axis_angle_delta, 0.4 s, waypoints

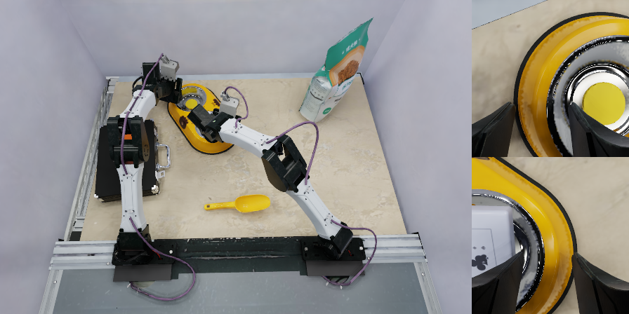R 444 31 52, 70 -29 -65, -38 -92 0, 52. L 633 255 41, 70 -29 -66, -37 -93 1, 54. Camera -158 4 979, 46 0 -89, -2 -100 -1

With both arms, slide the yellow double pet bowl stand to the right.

right position: -0.1 0.0 -0.6; rotation: -0.58 0.80 -0.15 0.5; gripper: 5.2
left position: 0.0 0.0 -0.3; rotation: 0.28 0.55 -0.79 0.4
